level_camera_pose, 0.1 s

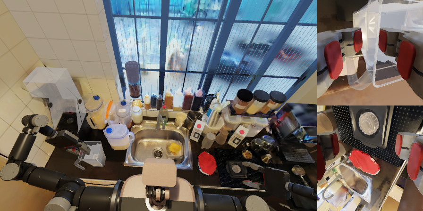R 625 1108 350, -35 79 51, -5 53 -85, 106. L -482 1043 454, 38 93 0, 93 -38 0, 35. Camera 1222, 2 76 65, 100 -2 0
R656777338465579551495553415106 L380761363538593500593462500035

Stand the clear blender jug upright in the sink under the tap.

L380762363538593500593462500034
